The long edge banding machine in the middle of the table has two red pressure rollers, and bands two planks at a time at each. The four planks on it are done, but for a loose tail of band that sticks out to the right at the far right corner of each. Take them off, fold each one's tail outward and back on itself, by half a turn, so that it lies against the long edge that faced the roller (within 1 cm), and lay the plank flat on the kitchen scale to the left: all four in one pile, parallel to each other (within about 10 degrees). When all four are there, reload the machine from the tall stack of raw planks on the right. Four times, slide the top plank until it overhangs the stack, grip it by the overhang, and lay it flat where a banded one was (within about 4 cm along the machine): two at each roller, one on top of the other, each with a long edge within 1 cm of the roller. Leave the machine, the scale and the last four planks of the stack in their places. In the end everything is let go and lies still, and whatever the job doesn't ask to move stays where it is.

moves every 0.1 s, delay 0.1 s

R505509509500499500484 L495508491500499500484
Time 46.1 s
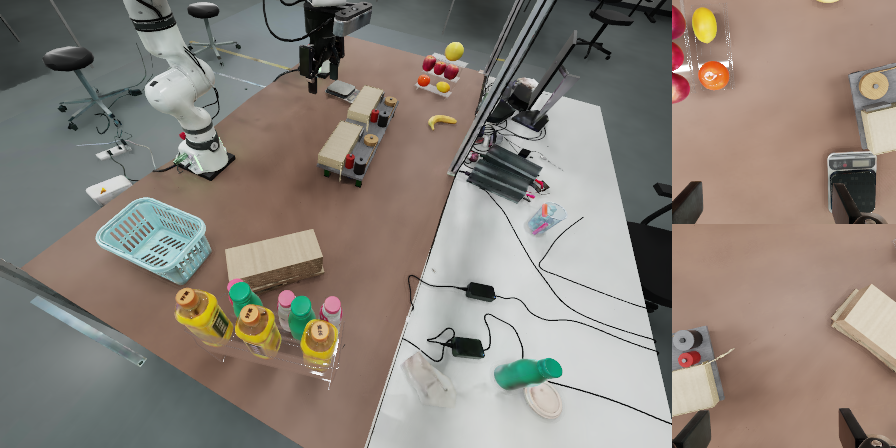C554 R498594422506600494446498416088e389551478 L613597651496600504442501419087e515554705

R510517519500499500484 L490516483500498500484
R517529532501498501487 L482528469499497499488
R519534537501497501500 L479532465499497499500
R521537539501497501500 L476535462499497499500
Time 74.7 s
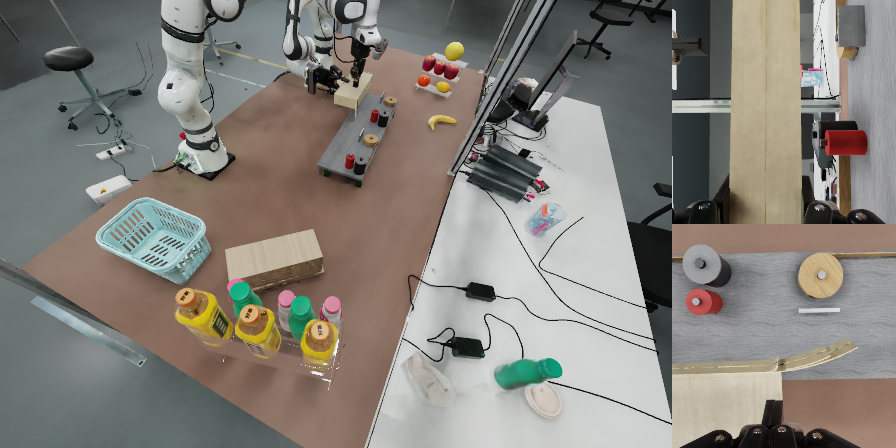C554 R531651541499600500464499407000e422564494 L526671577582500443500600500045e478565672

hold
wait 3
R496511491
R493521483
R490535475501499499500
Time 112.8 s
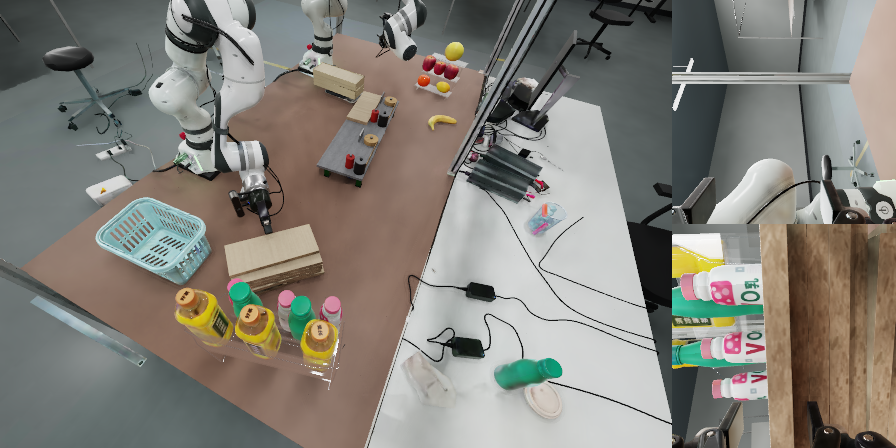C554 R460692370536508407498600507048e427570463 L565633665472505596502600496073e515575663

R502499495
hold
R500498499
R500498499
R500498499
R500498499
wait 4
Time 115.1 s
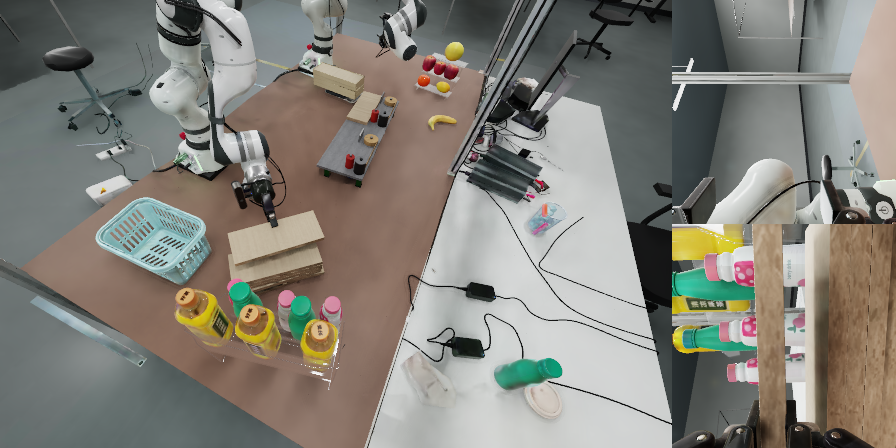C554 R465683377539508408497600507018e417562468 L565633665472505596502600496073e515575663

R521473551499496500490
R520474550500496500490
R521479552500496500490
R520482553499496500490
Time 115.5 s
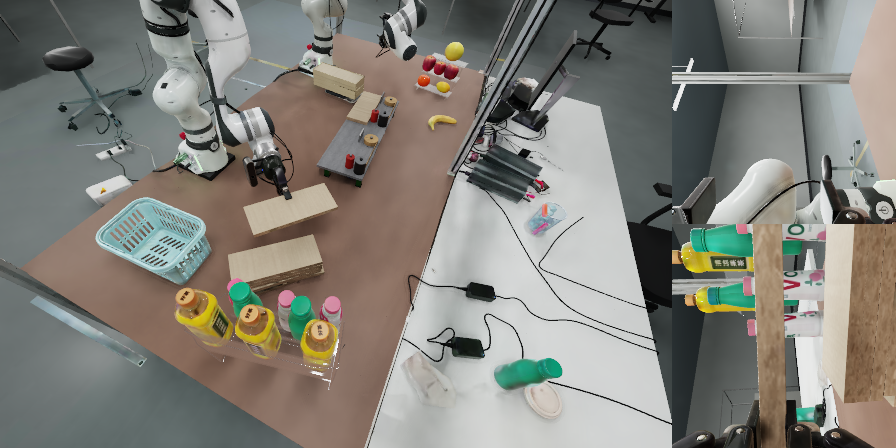C554 R474673398546508411496600507018e405555476 L565633665472505596502600496073e515575663

R520487555499496500490
R520491556499495499490
R518495556500496499490
R518497556499496500490
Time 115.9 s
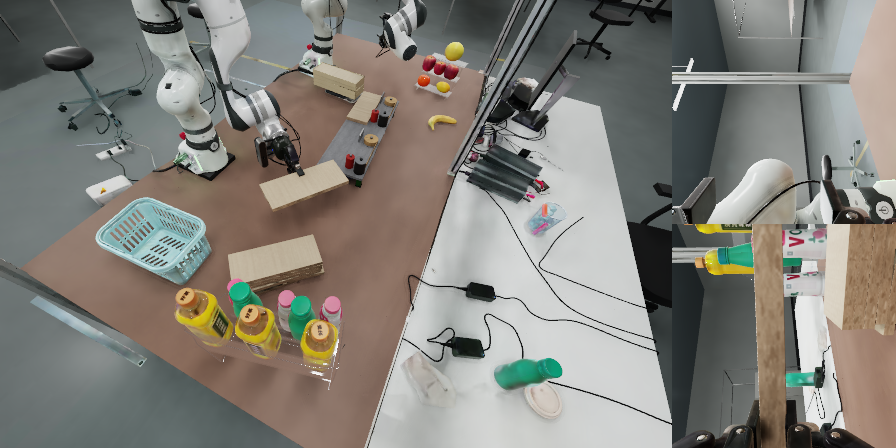C554 R483669421552508415496600507018e400553483 L565633665472505596502600496073e515575663

R519499557499496500490
R520499556499495500490
R519500556499495500490
R519498556499495499490
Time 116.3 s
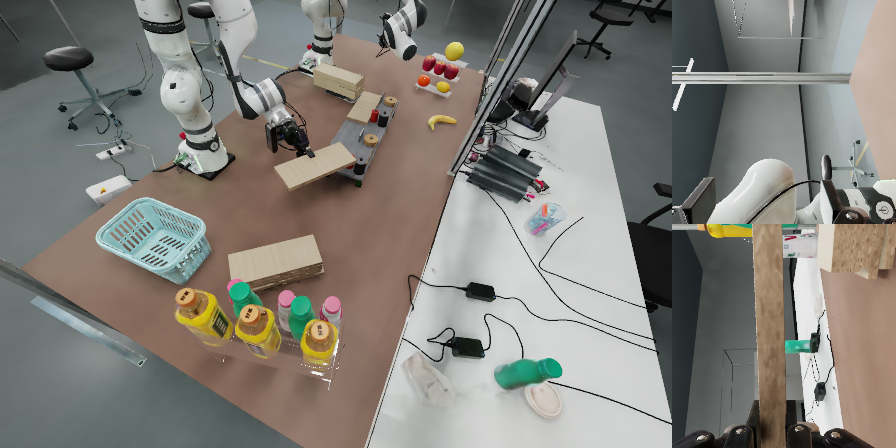C554 R491669445558508419495600506018e402554490 L565633665472505596502600496073e515575663

R519499556499496499490
R519500557499496500490
R519499556499496500490
R519499556499495499490
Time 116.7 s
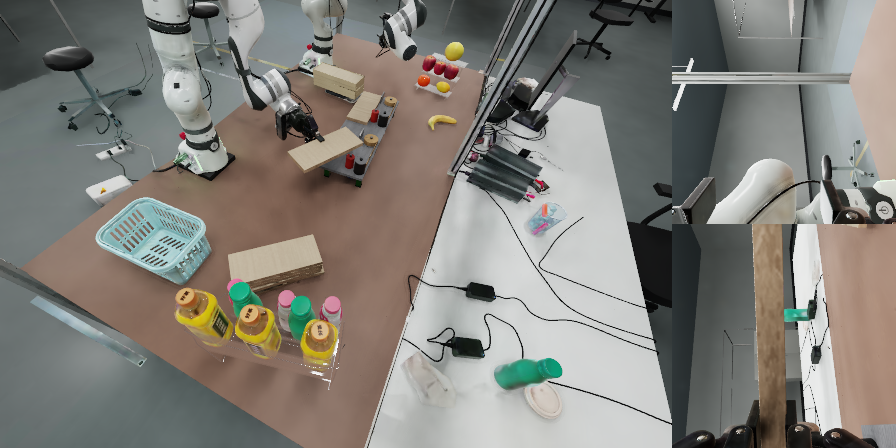C554 R499669469564508424495600506018e407557497 L565633665472505596502600496073e515575663

R519499556499496499490
R520500557500496500490
R520499557500496500490
R519499556499495500490
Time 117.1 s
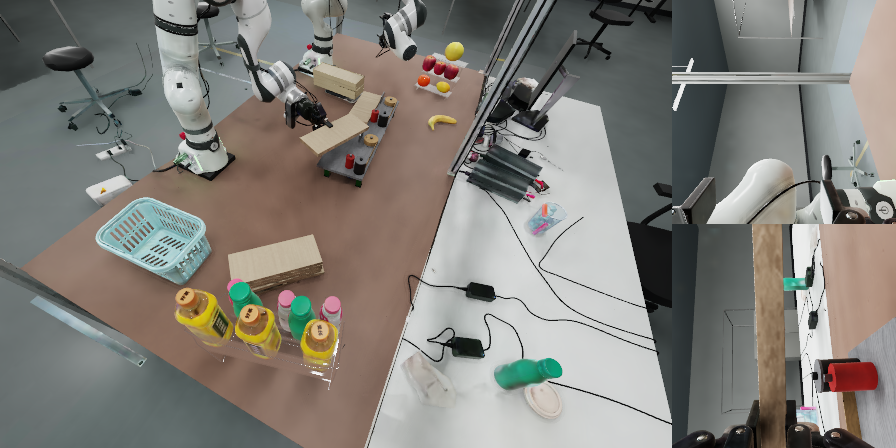C554 R507669493569508428495600506018e412561504 L565633665472505596502600496073e515575663

R519499555499495499490
R520500557499495499490
R520499557499496500490
R519499557499496500490
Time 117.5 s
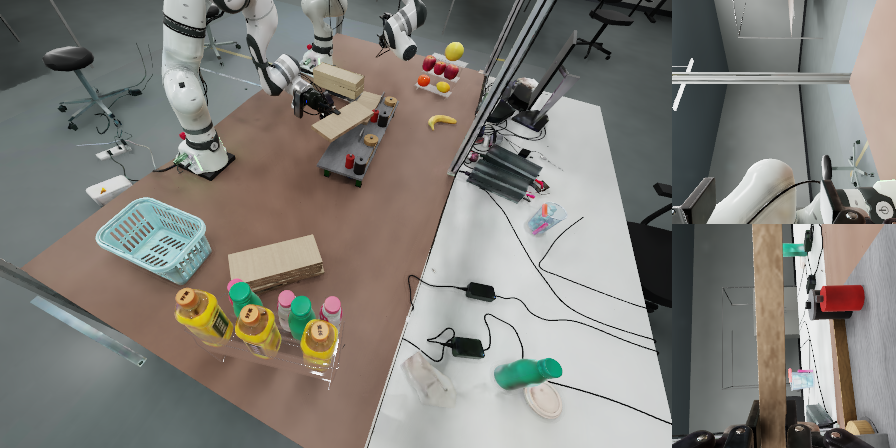C554 R515670516575508434494600505018e417566511 L565633665472505596502600496073e515575663

R519499557500496499490
R520499557500495499490
R521500557499495500490
R521499557499495500490
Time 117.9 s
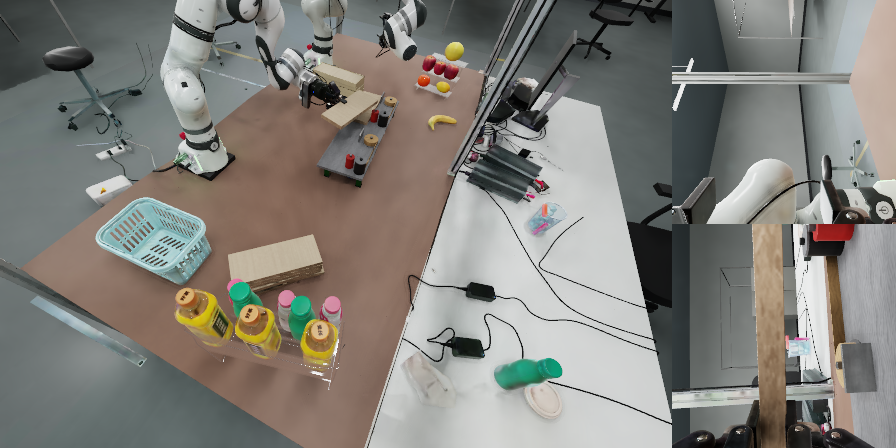C554 R523670540579508440494600505018e422574518 L565633665472505596502600496073e515575663

R519502557499496499490
R518506558499496499490
R516515556499496499490
R515520555500496499490
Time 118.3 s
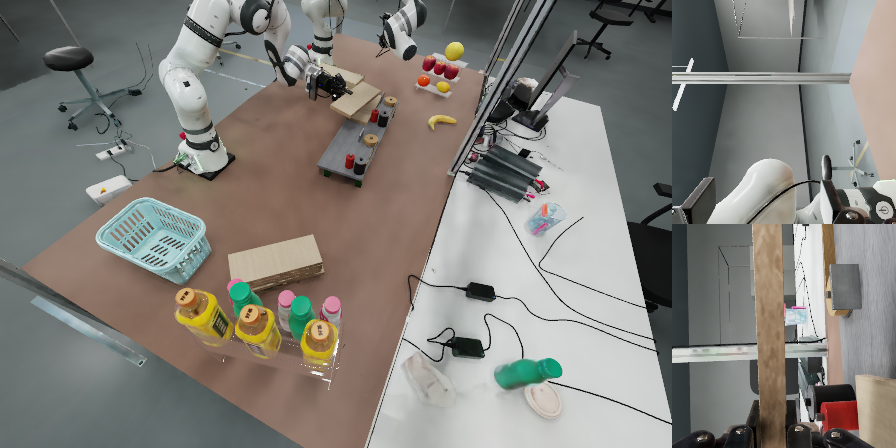C554 R531673563583508445493600504018e427585527 L565633665472505596502600496073e515575663

R512527552
R511529551499498499490
R509528546
R509525541499498499490
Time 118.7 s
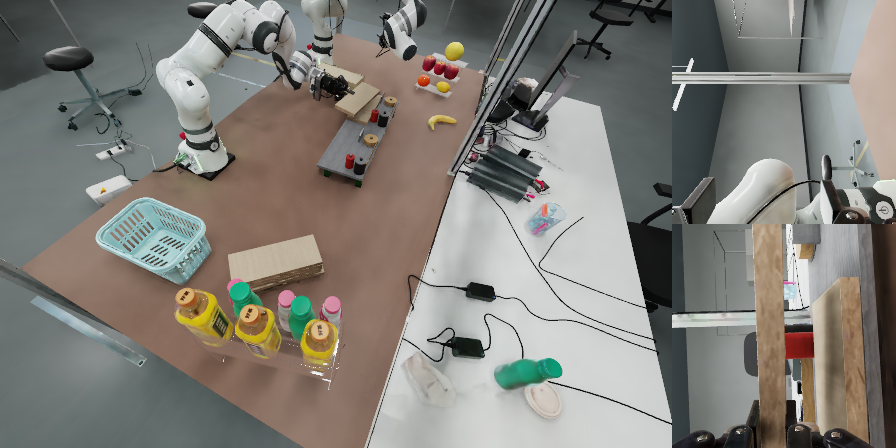C554 R535685584586508449493600504018e430603538 L565633665472505596502600496073e515575663

R507520525
R505517513
R502508503
R502500502
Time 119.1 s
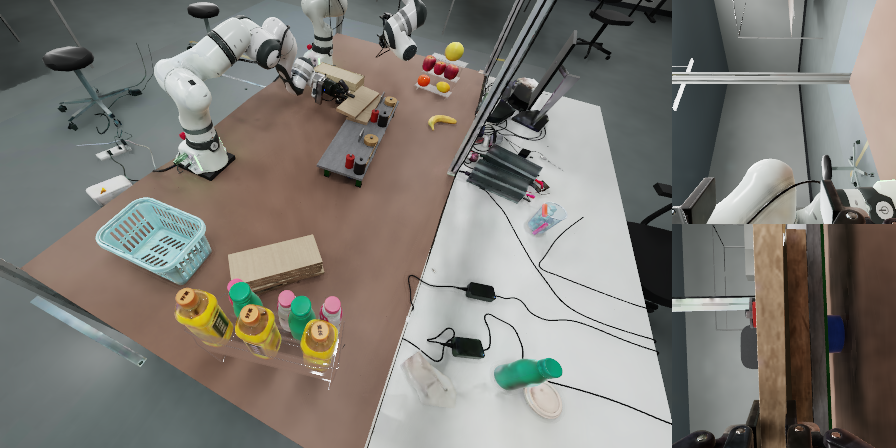C554 R537694593586508450493600503018e430618544 L565633665472505596502600496073e515575663

R500499502
hold
hold
R500499501500499500528
R500499500500500499528
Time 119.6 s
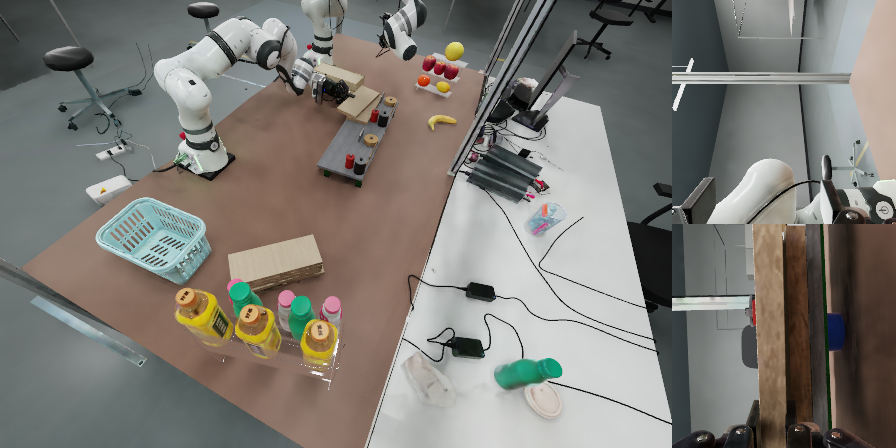C554 R537694593586507450493600503018e429618544 L565633665472505596502600496073e515575663

R500499500500500499528
R500501500500500500520
R492501505500500500511
R484501509
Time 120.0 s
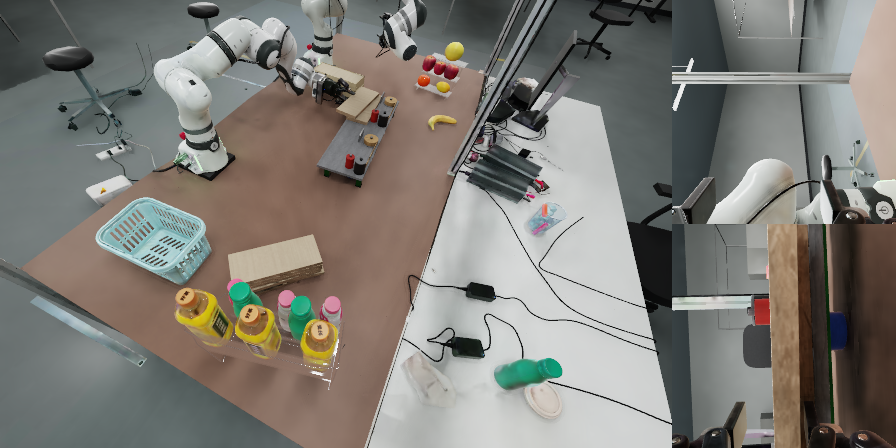C554 R537694594586507450494600503045e429618544 L565633665472505596502600496073e515575663

R479501511
R480502509
R488494496500498500500
R492485485500495500500
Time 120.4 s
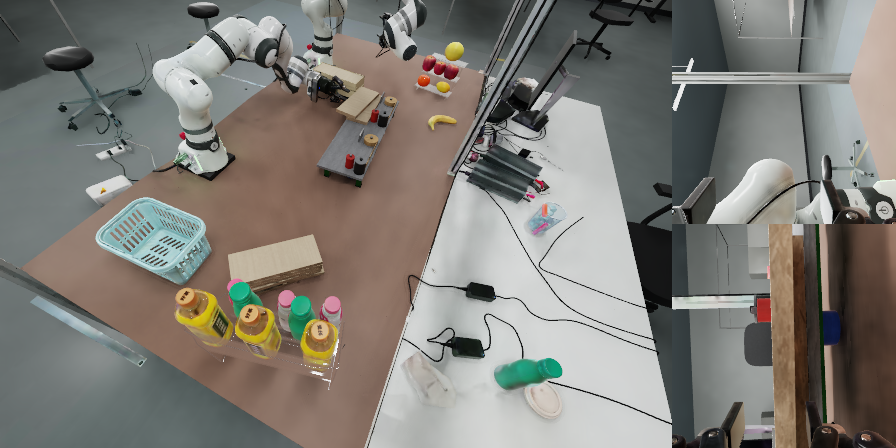C554 R530693598587506450494600503046e427617546 L565633665472505596502600496073e515575663

R500484482501495501500
R506492486501497501500
R512501492
R513503494
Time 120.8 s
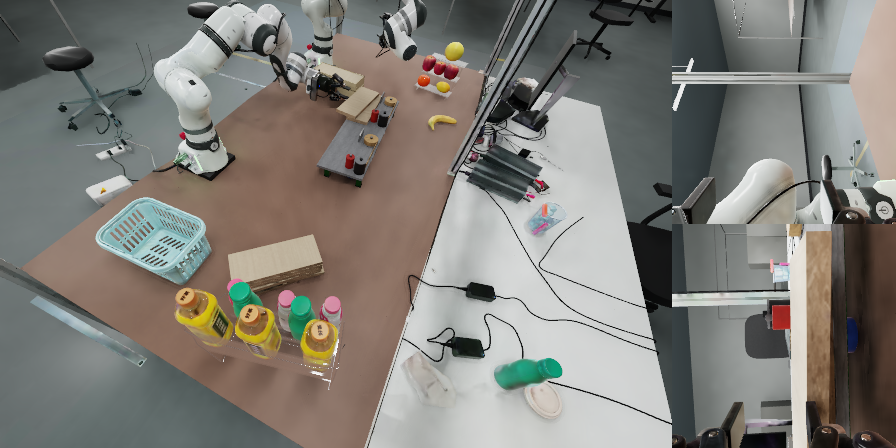C554 R530688592589507454494600503046e428606542 L565633665472505596502600496073e515575663

R517502494
R519501494
R517502495
R516502495
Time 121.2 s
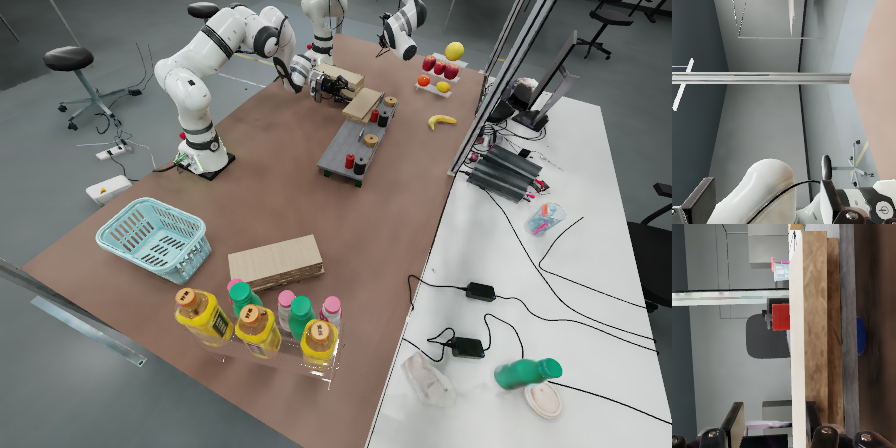C554 R537688589589506455494600503046e429607541 L565633665472505596502600496073e515575663

R510502497
R505502499
hold
hold
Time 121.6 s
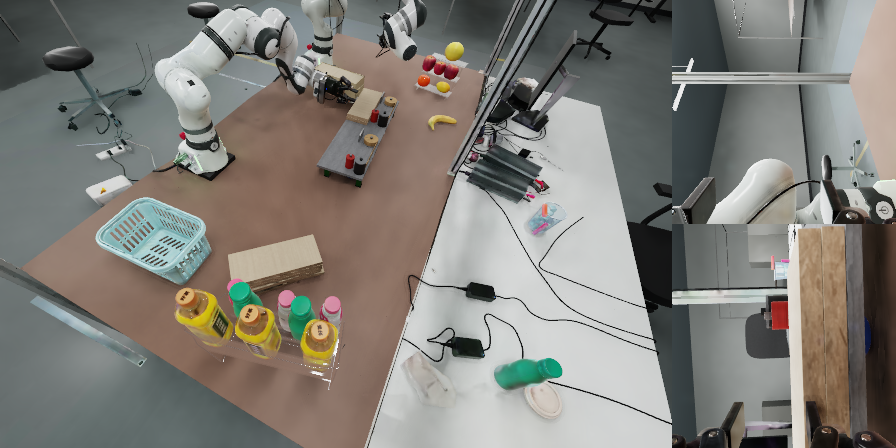C554 R540688588589506455494600503046e430608540 L565633665472505596502600496073e515575663

hold
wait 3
R490497501500500500460
R481494502501500500460
R478489485503503498460
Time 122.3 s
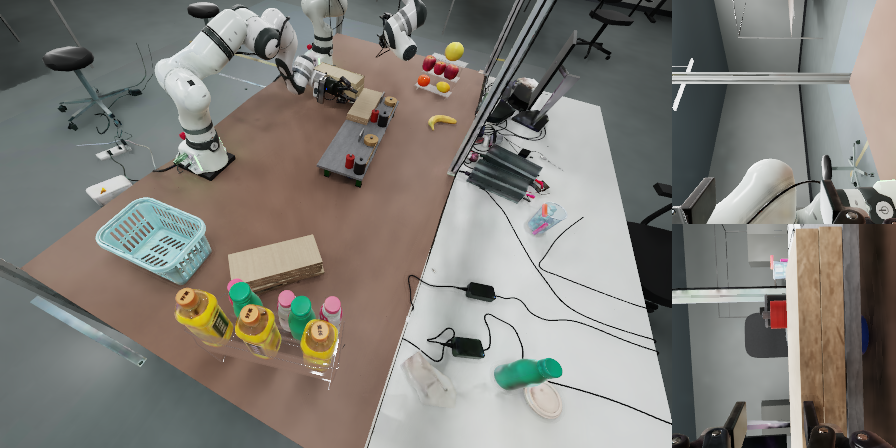C554 R538688589589507455494600503038e430607540 L565633665472505596502600496073e515575663

R482487468505505497466
R487487449506507496475
R486485442508507495484
R483483438508508494493
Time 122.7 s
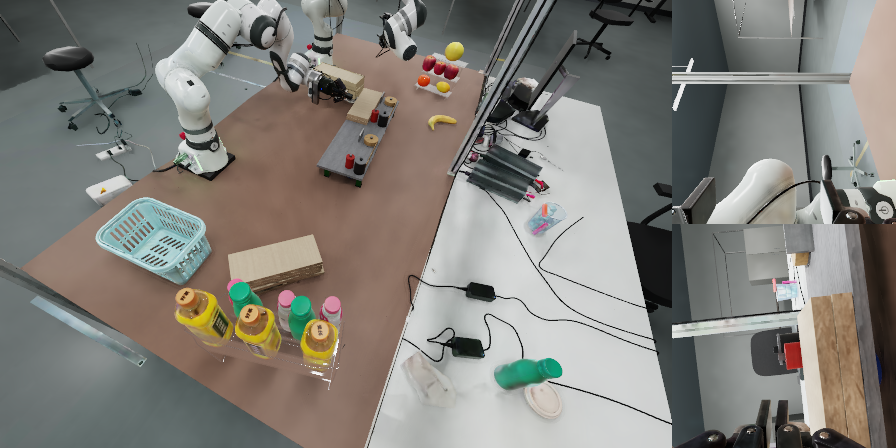C554 R532683575586506448500599511004e428596536 L565633665472505596502600496073e515575663

R483484439508508495500
R483485439508508495500
R484486439509508494500
R483489438509508494500
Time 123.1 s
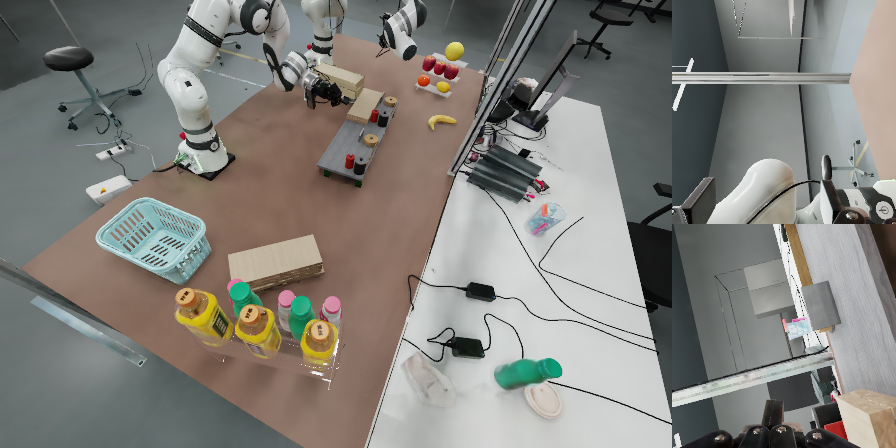C554 R525676550579505439510597522000e426583527 L565633665472505596502600496073e515575663

R484493438509509494500
R484496438510509494500
R485499438510509493500
R484500438510509493500
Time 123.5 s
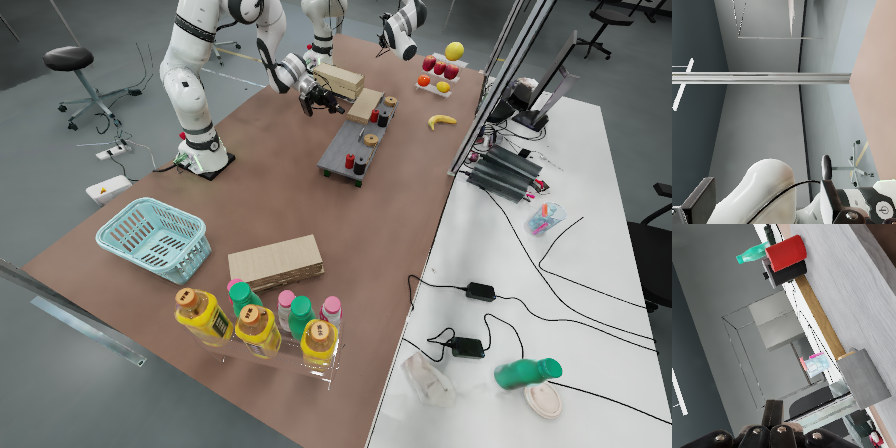C554 R519674525571507430523591533000e423573518 L565633665472505596502600496073e515575663

R484501438510510494500
R484501439510510494500
R485500438510510493500
R485501438510509493500
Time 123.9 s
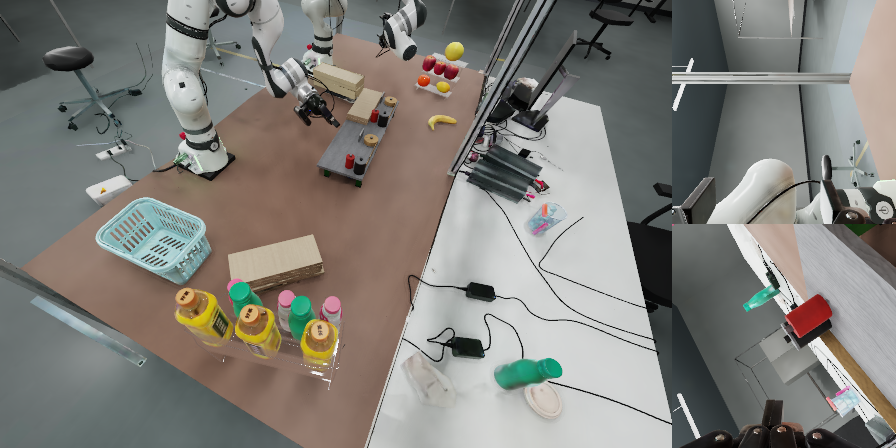C554 R513674499561511422538583541000e419567509 L565633665472505596502600496073e515575663

R484501439510509494500
R485500439510509493500
R485501439510510493500
R485502439510509493500
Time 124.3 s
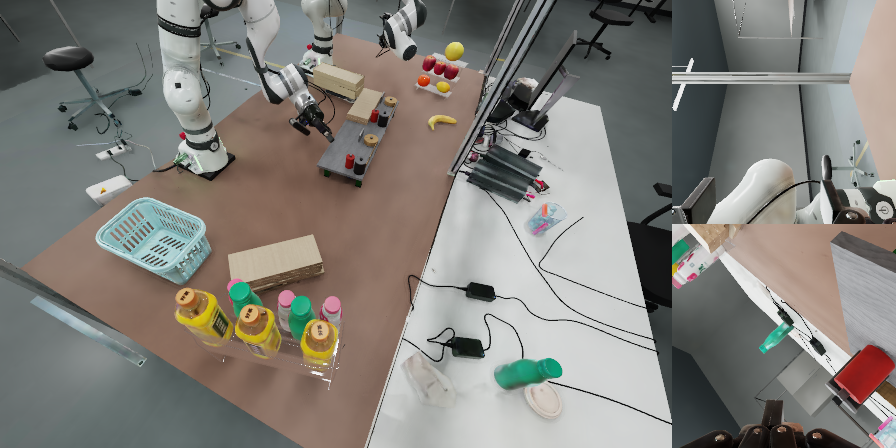C554 R507674474551517416552572546000e415561500 L565633665472505596502600496073e515575663

R485501440511509493500
R485501439511509493500
R486501439510509494500
R486502439510509494500
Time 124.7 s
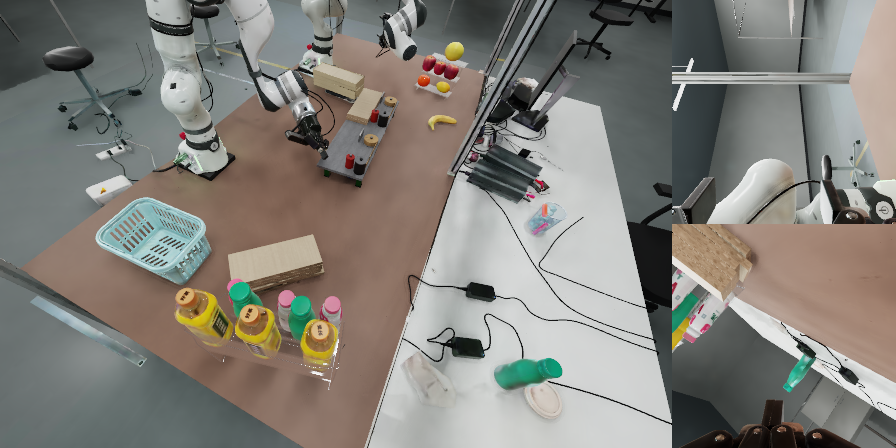C554 R501675448541525412566559547000e410557491 L565633665472505596502600496073e515575663

R485502440510509493500
R485501440510509493500
R485502440510509493500
R485502441511510493500
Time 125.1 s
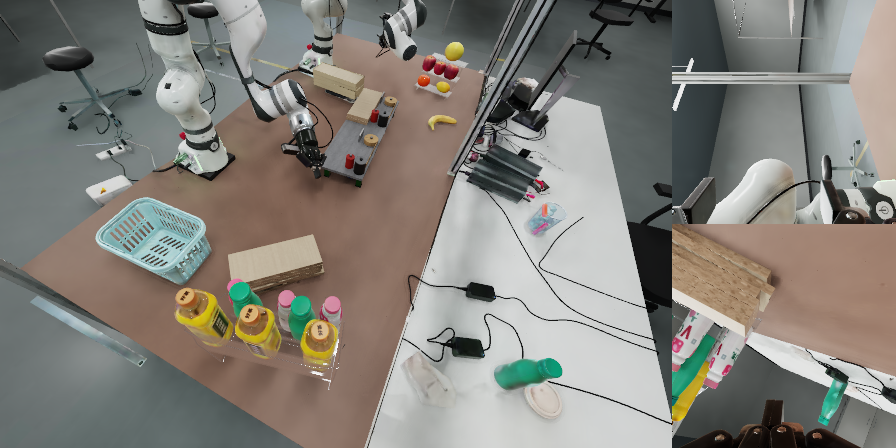C554 R495675423531534411578545544000e405555483 L565633665472505596502600496073e515575663

R487501441511509493500
R487501441510509493500
R486502440510509493500
R487503441510509493500
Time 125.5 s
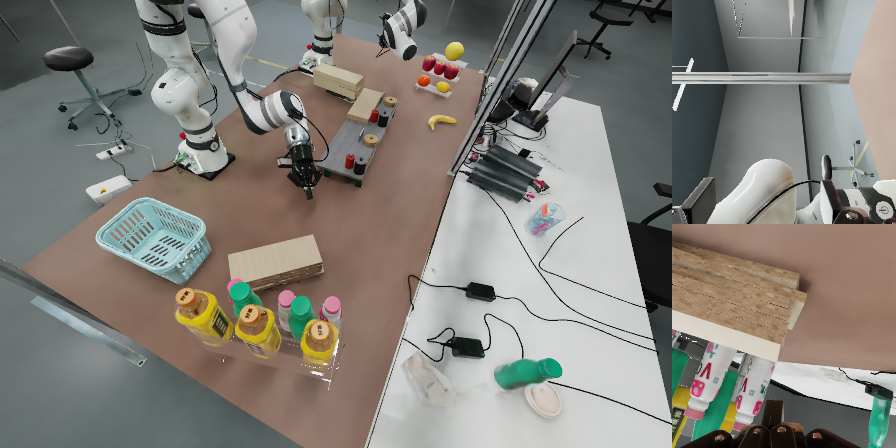C554 R489675397522544413588530538000e403555475 L565633665472505596502600496073e515575663

R488504441511509493500
R487506441510509494500
R487507441510509494500
R488510442509508494500
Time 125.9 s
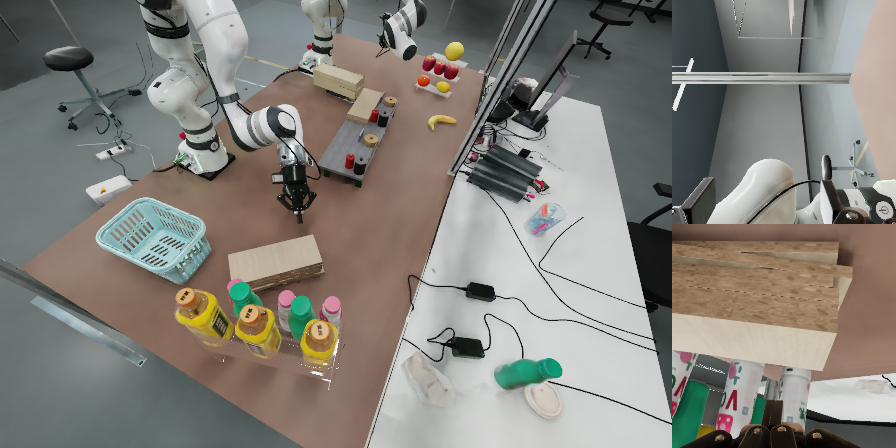C554 R483677372516554418594516529000e405557467 L565633665472505596502600496073e515575663

R487511442509508494500
R487511442508508494500
R488511443508508494500
R491509455507506495500
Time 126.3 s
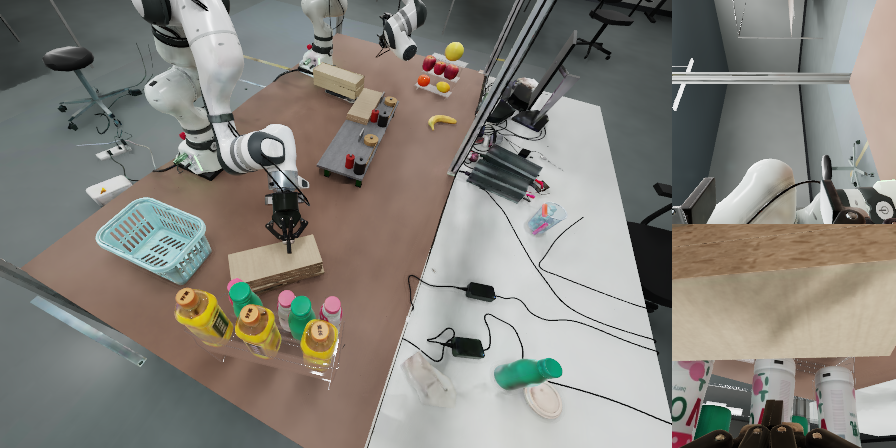C554 R477681348511563423598505518000e411563456 L565633665472505596502600496073e515575663

R493507466506504497500
R497502486503502498500
R499501496
R500500502
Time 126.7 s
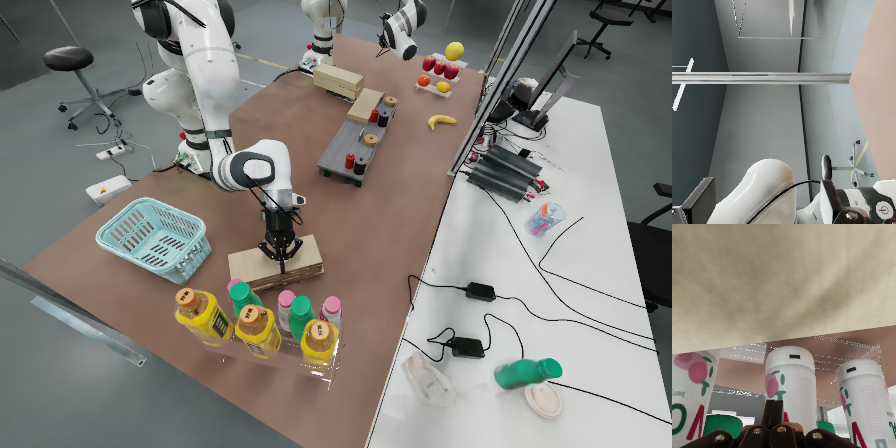C554 R474683336510567426599500514000e414568449 L565633665472505596502600496073e515575663

hold
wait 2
R499508500
R500516499
R501524498
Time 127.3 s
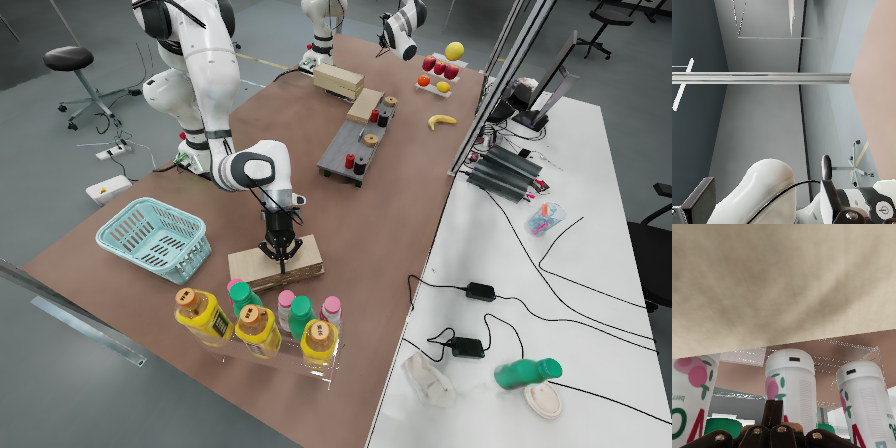C554 R474685336510567427599500513000e415568448 L565633665472505596502600496073e515575663

R503524497
R502520498
R501515498
R499507504
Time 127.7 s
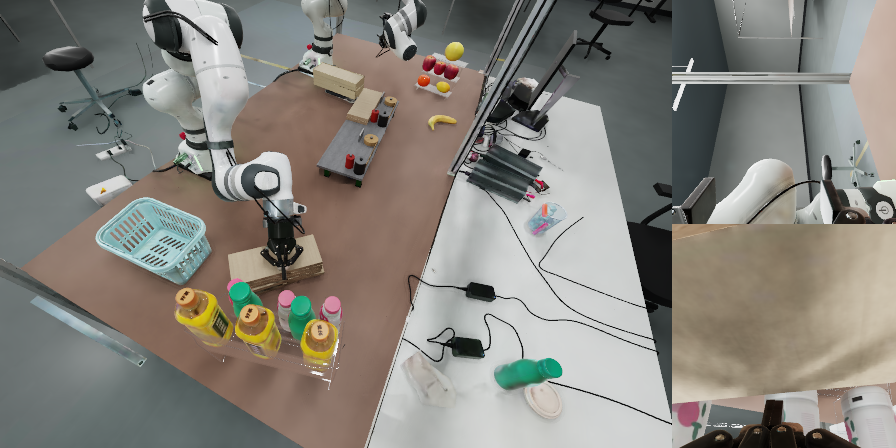C554 R474694336510567427599500513000e418573446 L565633665472505596502600496073e515575663

R496502511
R494499516
R493499517
R494501516
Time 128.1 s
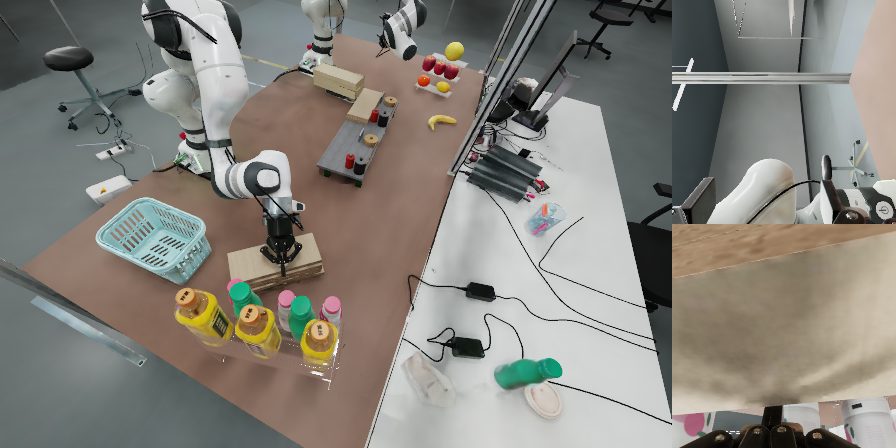C554 R473695340510567426599500513000e418571447 L565633665472505596502600496073e515575663

R494502515
R496502510
R498502504
hold
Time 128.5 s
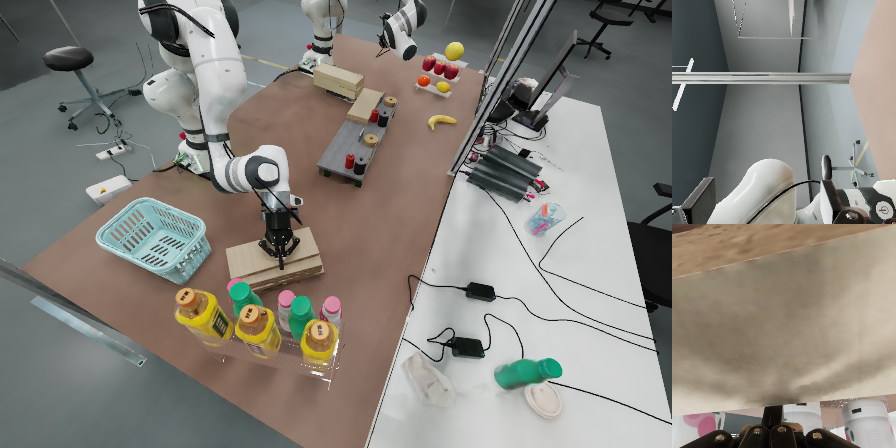C554 R471695345510567426599500513000e416569449 L565633665472505596502600496073e515575663

hold
R500492500498499503540
R500482500497497505540
R497481507494494508540
